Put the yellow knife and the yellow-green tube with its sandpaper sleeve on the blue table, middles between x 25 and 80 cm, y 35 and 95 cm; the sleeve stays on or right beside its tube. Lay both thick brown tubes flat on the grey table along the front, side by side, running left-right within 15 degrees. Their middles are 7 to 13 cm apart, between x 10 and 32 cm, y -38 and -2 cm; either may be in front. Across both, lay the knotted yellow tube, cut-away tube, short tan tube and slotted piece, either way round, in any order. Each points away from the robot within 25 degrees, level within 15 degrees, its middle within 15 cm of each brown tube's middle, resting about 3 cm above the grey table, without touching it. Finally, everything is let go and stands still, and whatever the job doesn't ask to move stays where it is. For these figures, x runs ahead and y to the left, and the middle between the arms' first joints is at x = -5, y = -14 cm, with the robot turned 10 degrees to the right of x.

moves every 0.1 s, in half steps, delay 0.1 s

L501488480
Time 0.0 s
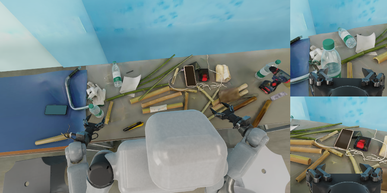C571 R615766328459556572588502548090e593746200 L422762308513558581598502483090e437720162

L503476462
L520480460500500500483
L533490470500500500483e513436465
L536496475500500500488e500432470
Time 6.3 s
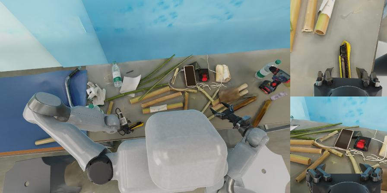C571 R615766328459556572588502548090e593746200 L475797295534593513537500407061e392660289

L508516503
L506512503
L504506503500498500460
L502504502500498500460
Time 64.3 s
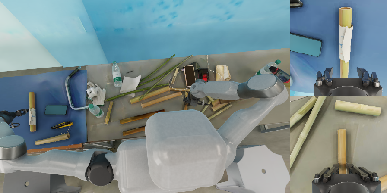C571 R576800338503600500401503516021e621648305 L290772318486586549404499473064e372667243

R498450502
R498440502
R497424504
R499412504
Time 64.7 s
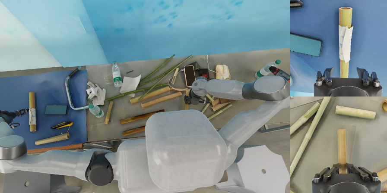C571 R576788337503600499401503516021e624642299 L290772318486586549404499473064e372667243

R497410506
R497414508
R497448506
R499482506
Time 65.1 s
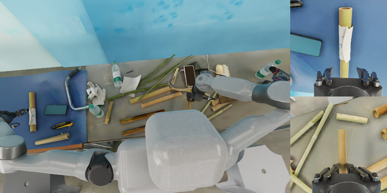C571 R575773338503600500401503516021e626635292 L290772318486586549404499473064e372667243

R501498496
R501500496
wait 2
R488496502502498498490e491494509
R450486513505492497490e461482533
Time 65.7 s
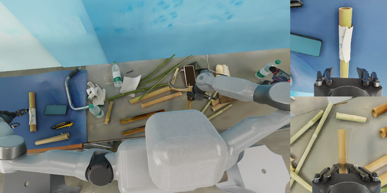C571 R575773338503600500401503516021e625634292 L290772318486586549404499473064e372667243

R394478519507482495490e420470563
R342482506509472493490e380468588
R299494465505466495490e348476602
R276508413499460496490e328494601
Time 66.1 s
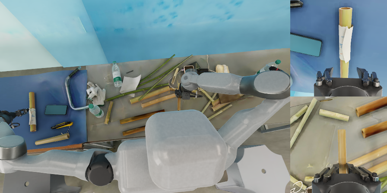C571 R551769341505600506400504505021e609630303 L290772318486586549404499473064e372667243

R281520368494458499490e324512590
R307526339490462503490e335526569
R359524344488468502490e364530547
R417514391492478501490e411524528
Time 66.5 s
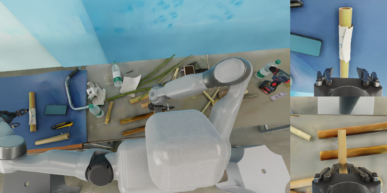C571 R507772313502600502402503480021e578631319 L290772318486586549404499473064e372667243

R467508449496490499490e460512510
R492504487
hold
hold
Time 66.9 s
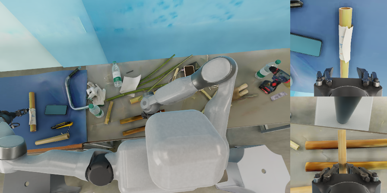C571 R503773306502600501403502475021e570635322 L290772318486586549404499473064e372667243

hold
R498522500
R498544500
R503556496e499566532
R503556496e509578534
R497550492
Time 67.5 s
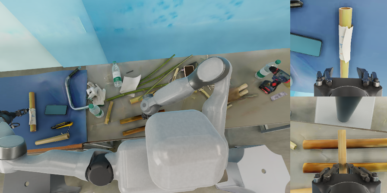C571 R503781307503600502403503475021e568641325 L290772318486586549404499473064e372667243

R499542496
R500534500e510552516
R500530498e516556516
R497522495
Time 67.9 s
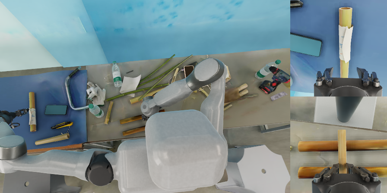C571 R504789306503600501403503474021e569651329 L290772318486586549404499473064e372667243

R498516498
R497508504500502500522e511524506
R500504502500500500522e512520504
R496500499500502502518
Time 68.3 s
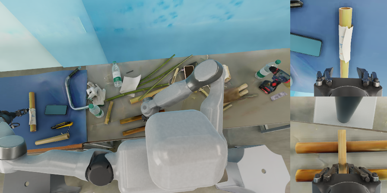C571 R504792306503600501403503475030e571657330 L290772318486586549404499473064e372667243

R498498502500500500506
hold
hold
hold
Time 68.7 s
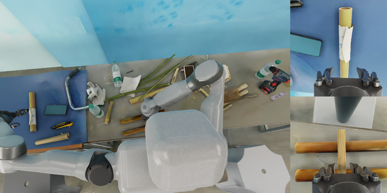C571 R503792306503600501403503475042e572657330 L290772318486586549404499473064e372667243

R500484500
R500466500
R498446502
R499436504e540480490
R497428504e544480488
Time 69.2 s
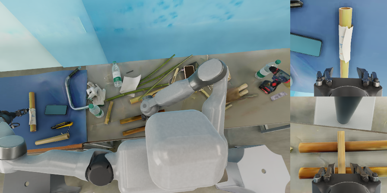C571 R504783306504600501403504475042e574653329 L290772318486586549404499473064e372667243

R496424501
R497452504
R497482506
hold
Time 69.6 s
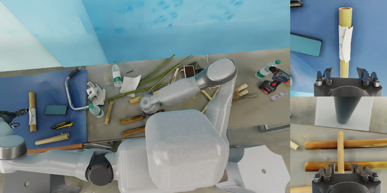C571 R503773306503600501403503475042e579649327 L290772318486586549404499473064e372667243

hold
R501500508500502500500e504500499
R499506532500506500500e508502499
R500512571498514500500e512506500
R503518606498520500500e518510501
R515522637498526500500e522514499
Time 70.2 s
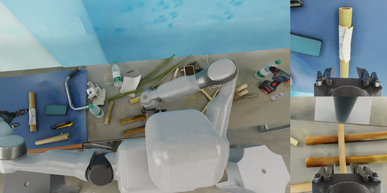C571 R503775315503600499402503480042e581650327 L290772318486586549404499473064e372667243

R532524660498530500500e526516500
R553524677498532500500e529518498
R578522687500534500500e529520498
R602518688502534500500e531520496
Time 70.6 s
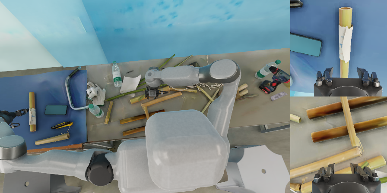C571 R510779347502600497400502499042e585653327 L290772318486586549404499473064e372667243

R622514679502534500500e529520496
R636508663502532498500e527520496
R639502643504528499500e525518497
R634496620504526499500e523516497
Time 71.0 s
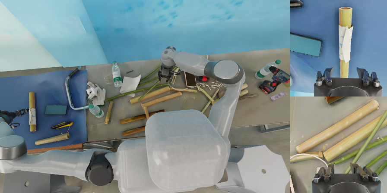C571 R534781380502600497402502519042e591656326 L290772318486586549404499473064e372667243

R622494594504522499500e519514497
R596494566504516499500e514510498
R557496536502510498500e508506499
R524500514e502504500
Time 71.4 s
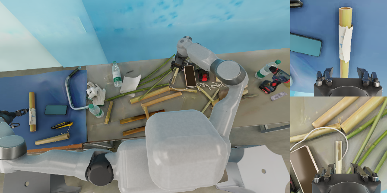C571 R555779397502600499405502532042e594659325 L290772318486586549404499473064e372667243

R506502501
hold
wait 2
R503520505
R505540509
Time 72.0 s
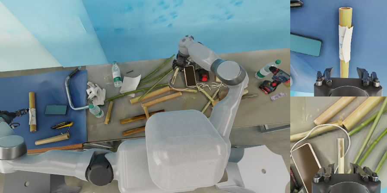C571 R557780399502600500406502533042e594660326 L290772318486586549404499473064e372667243

R509558509
R507564509
R505560505
R502556500
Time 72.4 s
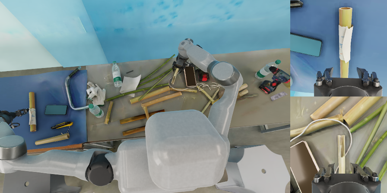C571 R558791401502600500406502533042e592667328 L290772318486586549404499473064e372667243

R500540500
R500528500
R500520502
R500520500
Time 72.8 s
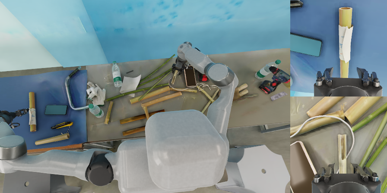C571 R558798401502600499406502533042e590671329 L290772318486586549404499473064e372667243

R500518500
R500514500
R500508500500498500460
R500504500500498500460e502510500
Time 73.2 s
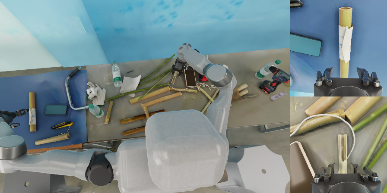C571 R558800401502600499406502533036e589673329 L290772318486586549404499473064e372667243

R500500502500500498471
R500500502500500500482
R502500502500500500482
R500500500500500500482
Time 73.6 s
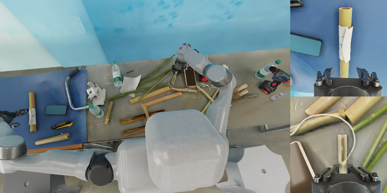C571 R558800401502600499405502532020e589673329 L290772318486586549404499473064e372667243

R500486500
R500470500
R499448504
R499436504
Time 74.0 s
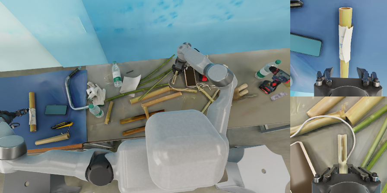C571 R558796400503600499405503532020e591670328 L290772318486586549404499473064e372667243

R497420504
R497410504
R497408506
R499412506
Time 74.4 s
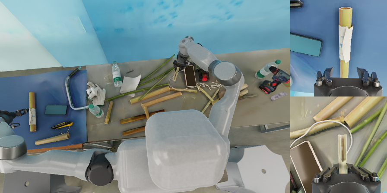C571 R558780400503600499405503532020e594662326 L290772318486586549404499473064e372667243

R497446504
R497478504e511498495
Re508508499
hold
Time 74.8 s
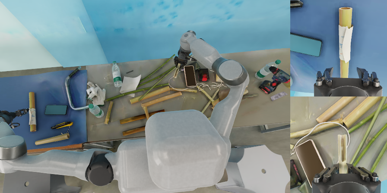C571 R558773401502600499405502532020e595658325 L290772318486586549404499473064e372667243

hold
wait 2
R497502495e500500500
R480506481498496500490e500498500
R459510460498490500490e498494500
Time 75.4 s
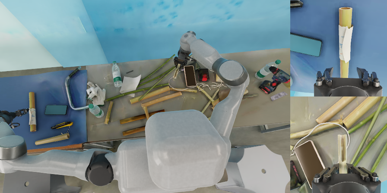C571 R557774400502600499405503532020e596659325 L290772318486586549404499473064e372667243

R438510441498486500490e500490498
R423512418496484499490e498488498
R415512401496480499490e498486498
R412508382496476499490e499484496
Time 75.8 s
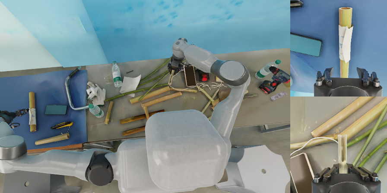C571 R543777384504600497403504522020e596656324 L290772318486586549404499473064e372667243

R410504368498474500490e499482496
R415500357498472500490e499480496
R425496348498470500490e499480494
R437490348500468502490e499480494
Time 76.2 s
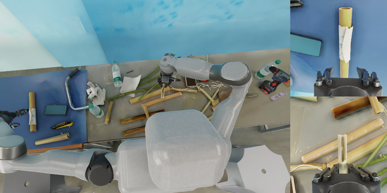C571 R529778360505600497400505507020e596653323 L290772318486586549404499473064e372667243

R451486348502470502490e501480494
R464484353502472502490e501482494
R475484365502474502490e501484494
R486484383502478502490e501486494
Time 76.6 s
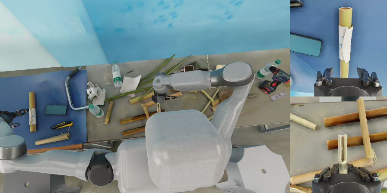C571 R519776327504600500401504486020e596650322 L290772318486586549404499473064e372667243

R494484402502480502490e501488496
R498488427502486502490e501490496
R500492458500492502490e500494498
R498496484e500496498
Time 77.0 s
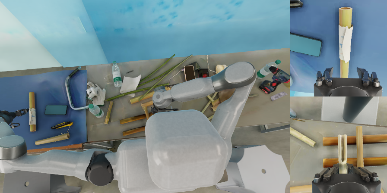C571 R518774313503600501403503477020e596648322 L290772318486586549404499473064e372667243

hold
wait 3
R498520500
R500544500
R502558498
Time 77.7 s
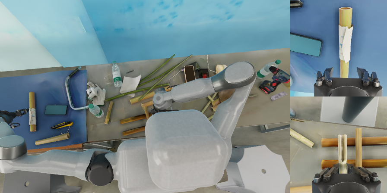C571 R518777312502600501403502475020e595650322 L290772318486586549404499473064e372667243

R503558496
R503550496
R503546496
R502538498
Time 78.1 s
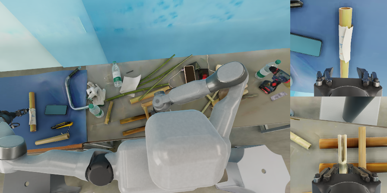C571 R518786312502600501403502475020e593655325 L290772318486586549404499473064e372667243

R502532498
R502524500
R500518500
R500510500500500498520
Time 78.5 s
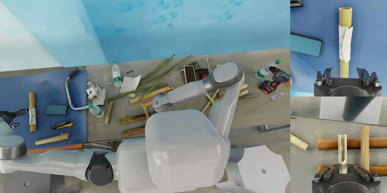C571 R518791312502600500403502475020e591659327 L290772318486586549404499473064e372667243

R500504500500500498520
R502502500500500500517
R502502500500500500506
hold
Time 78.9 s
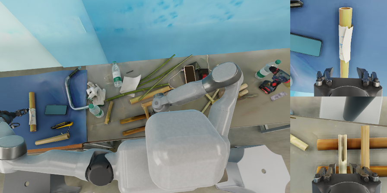C571 R518792312502600501403503475038e590659327 L290772318486586549404499473064e372667243

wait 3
R500484500
R500466500
R496444501
R497434504
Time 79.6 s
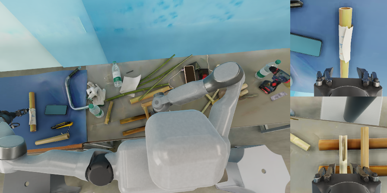C571 R518786311503600500403503475039e592655325 L290772318486586549404499473064e372667243

R495424505
R497420506
R495450505
R495482505
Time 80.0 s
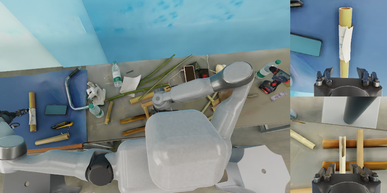C571 R518773312503600501403503475039e595648322 L290772318486586549404499473064e372667243

hold
hold
R516496512500506498500e511494493
R559492551501520492500e536480475
R616484593502540486500e570466451
